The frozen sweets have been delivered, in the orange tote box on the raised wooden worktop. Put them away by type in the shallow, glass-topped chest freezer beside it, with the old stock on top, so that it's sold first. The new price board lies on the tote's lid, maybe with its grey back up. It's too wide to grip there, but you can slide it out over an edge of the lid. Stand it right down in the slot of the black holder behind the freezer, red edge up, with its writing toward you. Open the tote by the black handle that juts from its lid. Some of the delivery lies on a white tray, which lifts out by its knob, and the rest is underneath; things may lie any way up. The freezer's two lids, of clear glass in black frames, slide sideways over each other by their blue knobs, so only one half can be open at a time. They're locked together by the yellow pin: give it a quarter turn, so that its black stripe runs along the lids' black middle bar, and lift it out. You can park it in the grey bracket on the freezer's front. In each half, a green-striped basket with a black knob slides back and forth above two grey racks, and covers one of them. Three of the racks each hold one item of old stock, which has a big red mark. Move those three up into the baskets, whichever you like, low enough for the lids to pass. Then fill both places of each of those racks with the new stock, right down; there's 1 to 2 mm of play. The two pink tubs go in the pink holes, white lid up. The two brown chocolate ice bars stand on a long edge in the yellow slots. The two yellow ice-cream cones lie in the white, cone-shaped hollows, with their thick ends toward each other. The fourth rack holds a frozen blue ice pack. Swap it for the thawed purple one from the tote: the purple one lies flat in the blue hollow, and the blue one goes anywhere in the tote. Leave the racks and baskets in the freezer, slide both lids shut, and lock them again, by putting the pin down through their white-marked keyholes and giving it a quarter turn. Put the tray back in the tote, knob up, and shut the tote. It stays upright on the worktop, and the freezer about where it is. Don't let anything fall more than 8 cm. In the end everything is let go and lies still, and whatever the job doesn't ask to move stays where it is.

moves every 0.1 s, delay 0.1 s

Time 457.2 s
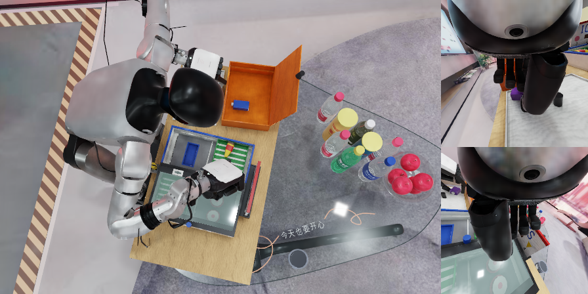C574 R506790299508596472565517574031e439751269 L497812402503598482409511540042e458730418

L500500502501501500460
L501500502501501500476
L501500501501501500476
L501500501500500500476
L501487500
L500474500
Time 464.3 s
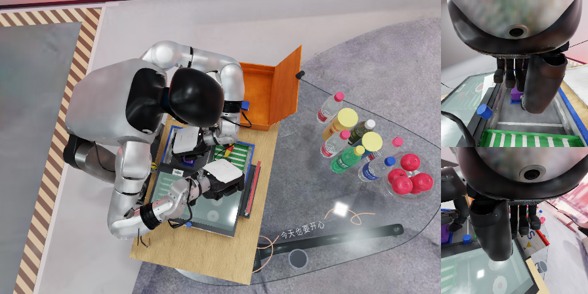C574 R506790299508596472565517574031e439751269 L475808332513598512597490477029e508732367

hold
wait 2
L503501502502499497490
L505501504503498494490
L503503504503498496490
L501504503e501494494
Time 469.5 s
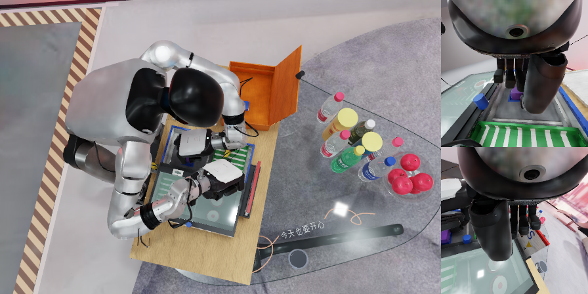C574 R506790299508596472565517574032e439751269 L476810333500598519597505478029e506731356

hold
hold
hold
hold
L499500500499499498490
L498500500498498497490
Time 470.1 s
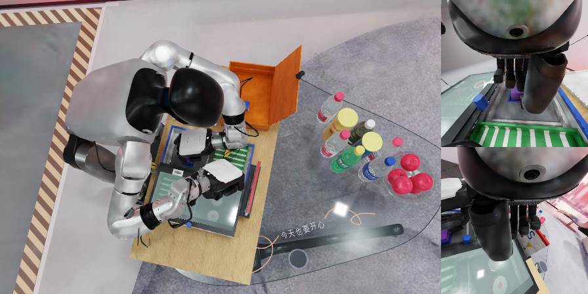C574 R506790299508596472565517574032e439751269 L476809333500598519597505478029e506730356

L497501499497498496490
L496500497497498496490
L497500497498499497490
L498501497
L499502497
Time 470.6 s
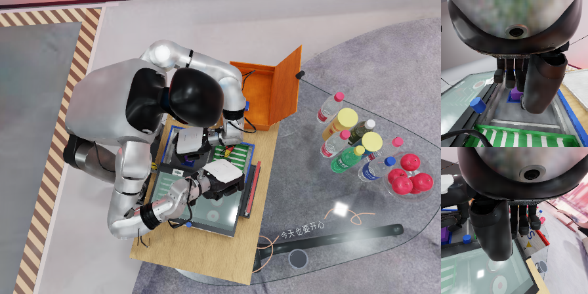C574 R506790299508596472565517574032e439751269 L475810334504598517598500480029e508728359

L500502497
L498504498
L498506498
L498507498
L499507499499500501490
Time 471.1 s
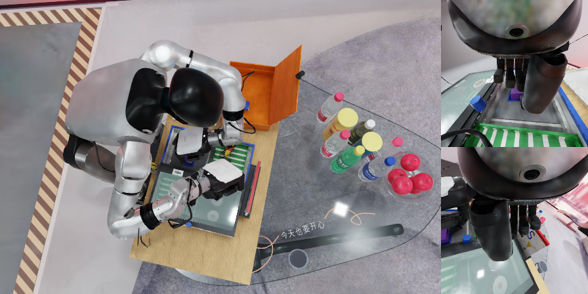C574 R506790299508596472565517574032e439751269 L475811333504598517598499481029e507729358

L499505500
L500505501
L499505501
L499505501
L499505501
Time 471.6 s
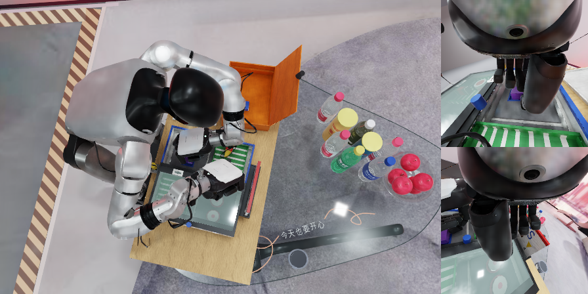C574 R506790299508596472565517574032e439751269 L475811333502599516598501481029e507730358

L499505501
L499505501
L499505501
L500505501
L500505501
L500505501
L499505502
L499505502
L499505502501501499527
L499505501501501499527
L500505502501500499521
L502505501500500498506
L502505501500500497505
L502505501500500498505
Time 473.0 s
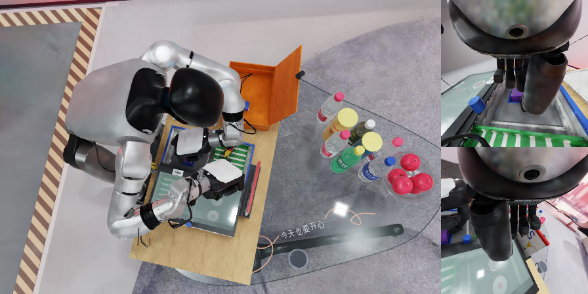C574 R506790299508596472565517574032e439751269 L474811333500599517598503480042e507731358

L502505500
L503505500
L502504501
L502505501
L501505501
L502505501
L501504501
L501504501
L502505501
L503505500
L502505500
L501505501
L502505501
L502505501
R495499497506505500500 L502492501
R489499494511510500500 L502480501
R485498491515513500500 L501469499500497498500
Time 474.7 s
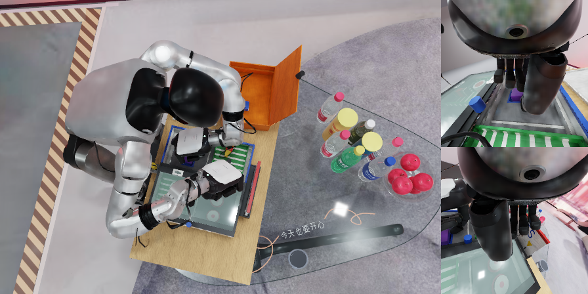C574 R503791298505597477569513571032e435751270 L476810334505598517598498480042e508728359

R487495490515513498500 L493462494499495502500
R486495489516513498500 L493470490497488502500
R485496488516513498500 L493479486496483502500
R481498485516514499500 L493485482495479501500
R478500483516514499500 L495487480495479500500
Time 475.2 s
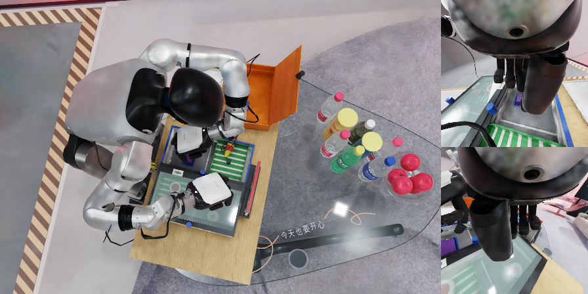C574 R496791293503600499583498555032e421747276 L476800330504599515600496500042e511720367

R474502479515512499500 L494487480494480501496
R471504476514511500500 L494488482494482501500
R475503479512509500500 L495489484495486501500
R475503478511509499500 L494489484495487501500
R473504477511509499500 L495489484495487501500
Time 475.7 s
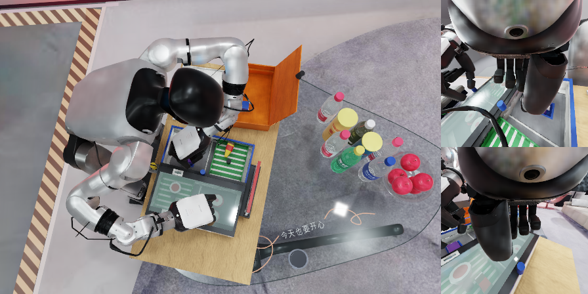C574 R485793283505598517591489540032e413743281 L476798325503599510596495526042e511719375

R469506474510509500500 L495489485495486501500
R478505482506506501500 L496488482494484501500
R489501492503503501500 L497487481494481501500
R496498497 L497485479493479501500e494513520
R497498498 L497484478493479501500e493515518
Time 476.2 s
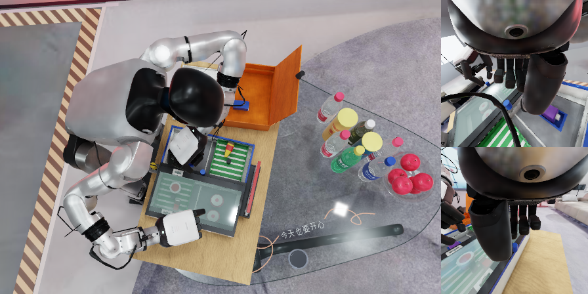C574 R478795277506597525594486532032e412741281 L476796319501600506585496552042e509722381

R497498498 L500485479494479501494
R498498498 L501483477493479501494
R499497499 L503484481494479502500
R500498500 L504484482495479503500
L507485484496480505500
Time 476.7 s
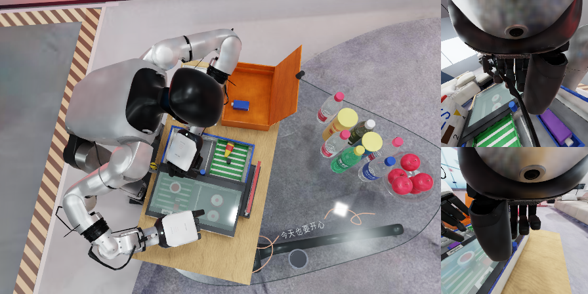C574 R477794276506597525594486531032e412740281 L477793313497600503563499578039e506729387

L508486486496480507500
L508487489497482511500
L510488492498483513500
L512490495499486514500
L510491496498489514500
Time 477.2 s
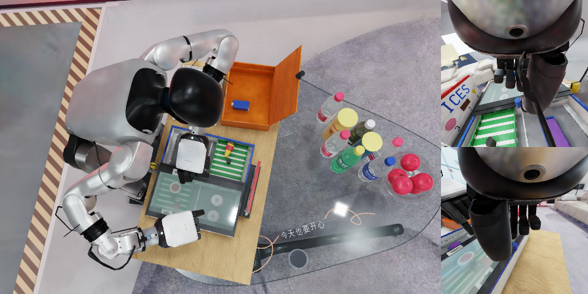C574 R477794276506597525594486531032e412740281 L483792312481598503536504593039e505731389

L508492496498492511500
L506492494497495508500
L505493493497496506500
L506494494497497506500
L507495494497496505500
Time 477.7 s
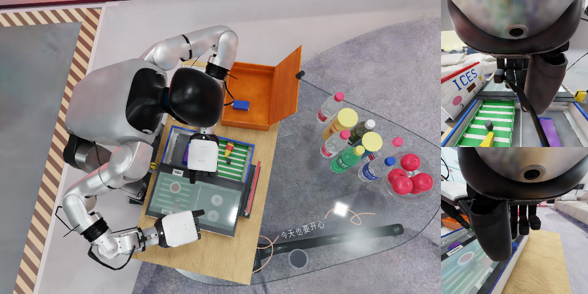C574 R477794276506597525594486531032e412740281 L487794314466594503524505597039e505730390

L506495494497497505500
L505493492496498502500
L501492492496500501500
L501490491495501499500
L501490492495501499500
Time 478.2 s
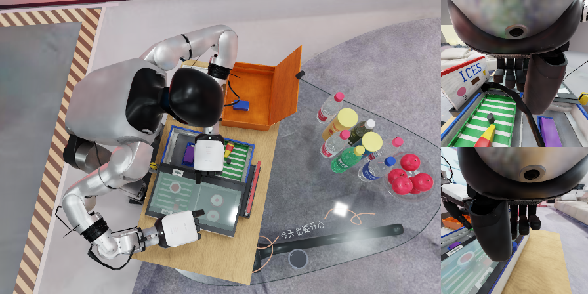C574 R477794276506597525594486531033e412740281 L489795314462592503519505598039e505730391

L500490492495501499500
L500490492496501499500
L499492493497501499500
L499495496
L500497498
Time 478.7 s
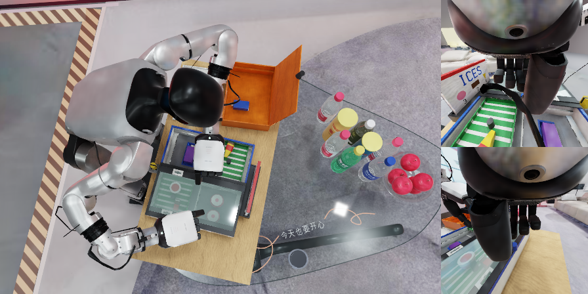C574 R477794276506597525594486531033e412740281 L489793312462593500520508598039e504730391

hold
hold
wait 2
L501507500
L501514499
L501520500
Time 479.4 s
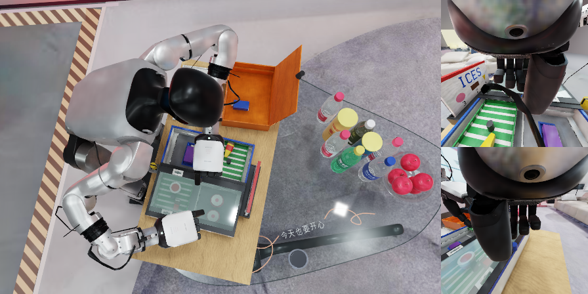C574 R477794276506597525594486531033e412740281 L489793311463593499520510598039e504730390

L500523502
L499516503
L500509502
L498504502500501501463
L498503502500501501463
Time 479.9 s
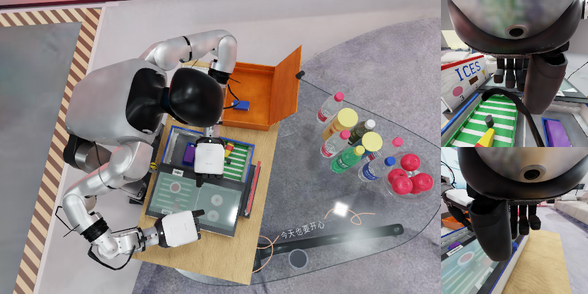C574 R477794276506597525594486531033e412740281 L490799312463593499520509598014e504733389

L497502501500501501490
L497503501501501501490
L498503502501500500490
L500502510
L502502517
L501501528
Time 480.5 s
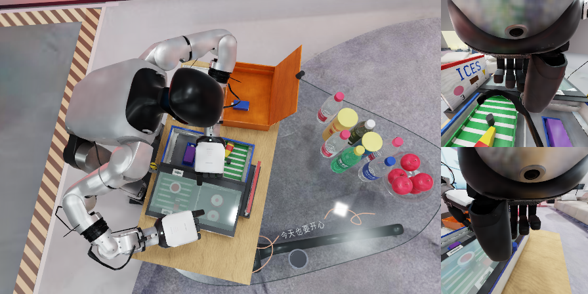C574 R477794276506597525594486531033e412740281 L490798313464593498520510597015e503732391

L505501534
L504501538
L505502539
L505501538
L504501536
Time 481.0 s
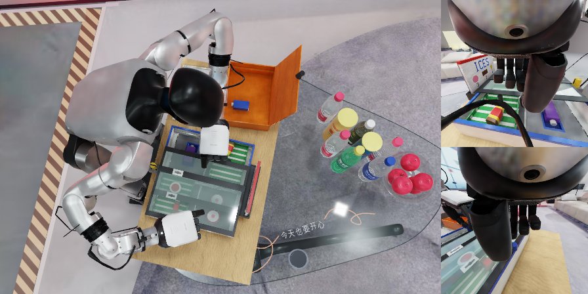C574 R477794276506597525594486531033e412740281 L494798329464593498520510597015e500726400

L504502526
L502502521
L502502521
L502502523
L502502519
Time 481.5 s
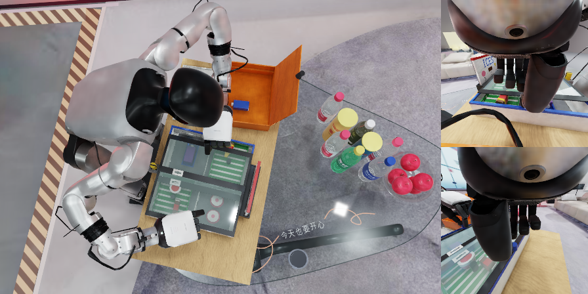C574 R477794276506597525594486531033e412740281 L496798338464593498521510597015e497722404

L500502514
L500502513
L500502513
L500503513
L500503513
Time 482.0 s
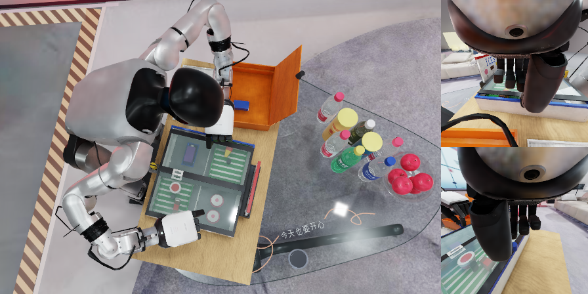C574 R477794276506597525594486531033e412740281 L497798342465593498521510597015e496720405

L500503514
L500503513
L499503510
L499503508
L499503507
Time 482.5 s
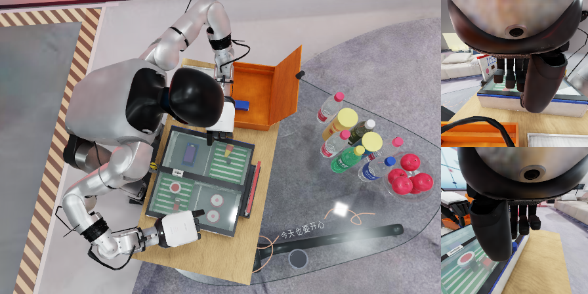C574 R477794276506597525594486531033e412740281 L498798344465594498522511597015e495720406

L499503507
L498503506
L498503505
L498503504
L498503504
L498502504
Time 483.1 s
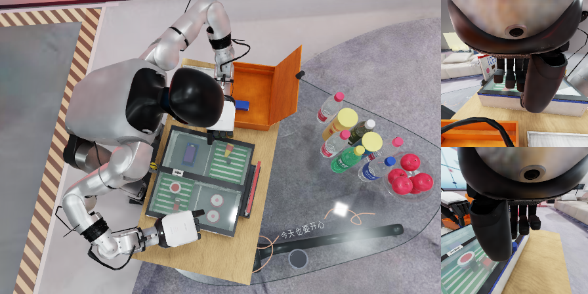C574 R477794276506597525594486531033e412740281 L498798344464593498521511597015e495720406

L498502503
L498502503
L499502503
L499502503
L499502503
L499502502
L499501502
L499501502
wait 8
L499501501
L499501500
L499501500501501500532
L499501500501501500532
L499500499500501500521
L504495491496500499507
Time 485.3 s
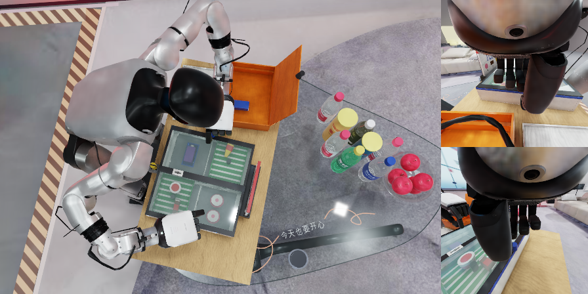C574 R477794276506597525594486531033e412740281 L497800347462593502521506598033e495719406

L504495491496500499505
L504495492497500499505
L504496493497500499505
L504485494495500506500
L504475496492499513500
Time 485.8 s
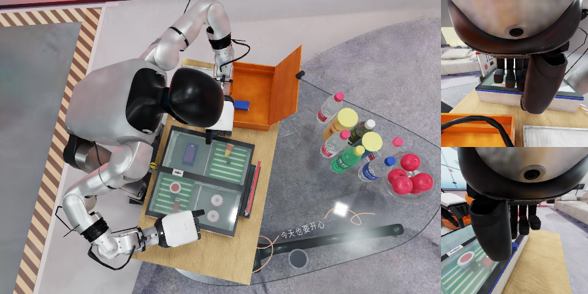C574 R477794276506597525594486531033e412740281 L497799345461592500522510597034e495719406

L496470497491500516500
L489470495491501517500
L478479487493503508500
L472489482495503499500
L466495477495504494500
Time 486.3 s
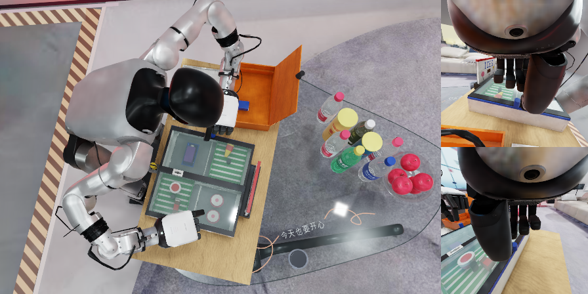C574 R477794276506597525594486531033e412740281 L491789342446584491521524595035e496718405

L465498477496505492500
L465499478496505491500
L464499479496505491500
L463499479497505492496
L462498478496506492500
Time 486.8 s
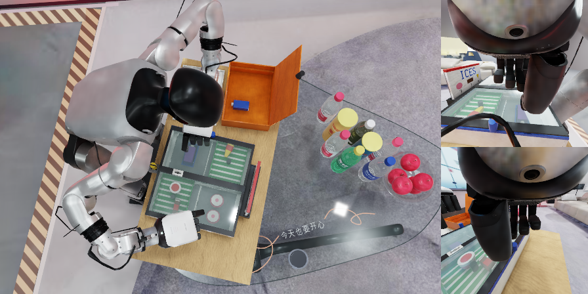C574 R477794276506597525594486531033e412740281 L475789333455589489530526592035e494722406

L462498479496506492500
L462497479496505492500
L462496478496505492500e492535494
L464496479497504492500e489538493
L479495485497503494500
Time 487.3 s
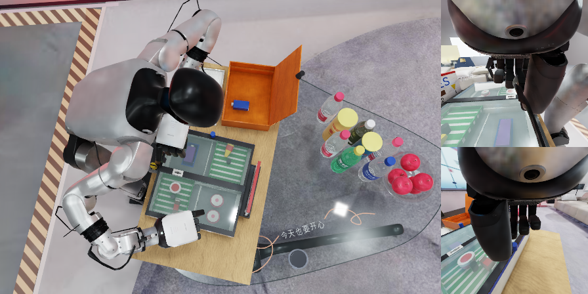C574 R477794276506597525594486531033e412740281 L457790325462592490539526588035e493734404

L484496485498500497500
L480499489501498501500
L476498487501497502500
L481499491502498501500
L486499494
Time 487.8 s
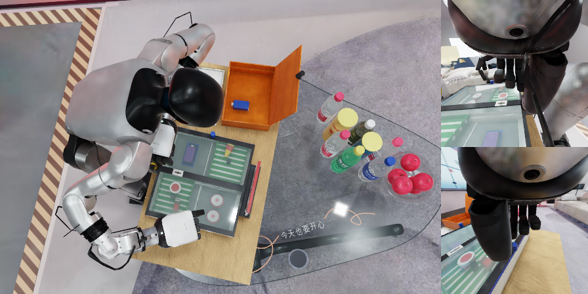C574 R477794276506597525594486531033e412740281 L451790319464593490537524590035e488745400

L490501496504495505500
L492503498506491509500
L492501499505493509500
L494502500504495506500
L493502499504496505500
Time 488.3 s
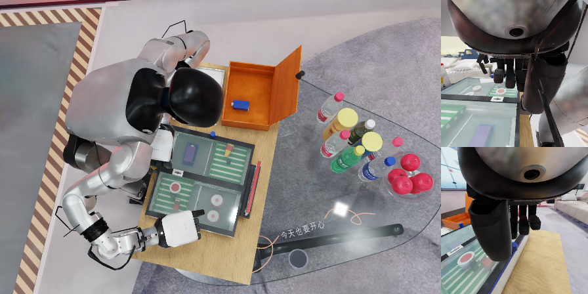C574 R477794276506597525594486531033e412740281 L450793318459591493526519595035e485750398

L493503499504495504500
L493503499504495504500
L494501500502497503500
L495497498
L494495499
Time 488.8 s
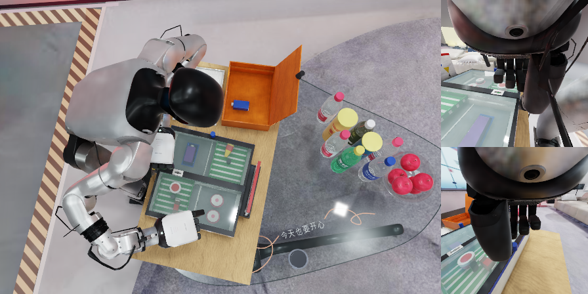C574 R477794276506597525594486531033e412740281 L451796318456590496518514597035e483752397

L493495499
L493494499
L493494499
L493494499
L495495499
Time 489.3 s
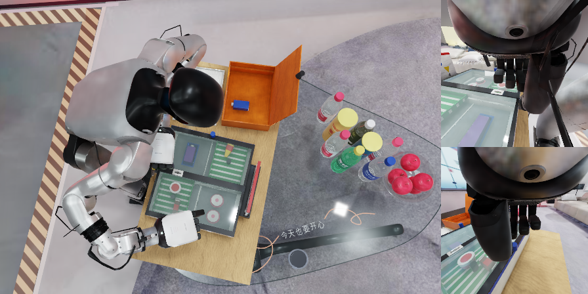C574 R477794276506597525594486531033e412740281 L450796318455589495518514597035e482752397

L496497499
L498499500
hold
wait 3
L499507500502500495500
L499514500504500491500
